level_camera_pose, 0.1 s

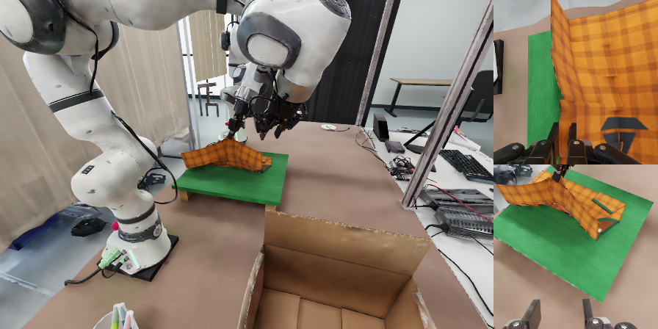R 68 228 587, -18 82 54, 95 0 31, 44. L -76 367 924, -39 89 -25, 27 37 89, 12. Camera 649, 0 49 87, 100 0 0
R517557397482582554595500531044 L481592481461589475527537589012

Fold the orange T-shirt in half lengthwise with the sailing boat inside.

L482592482461588475527537589000
